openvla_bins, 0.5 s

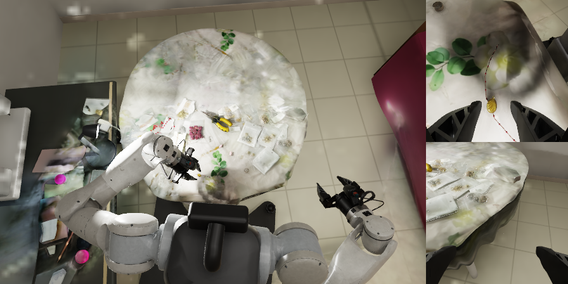R 427 153 1035, -25 -52 82, 95 -29 10, 82. L -69 129 1129, 49 49 72, -42 86 -29, 32. Camera 1140, 1 -34 -94

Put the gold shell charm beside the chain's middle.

128 128 128 128 128 128 255 132 129 131 127 129 142 98
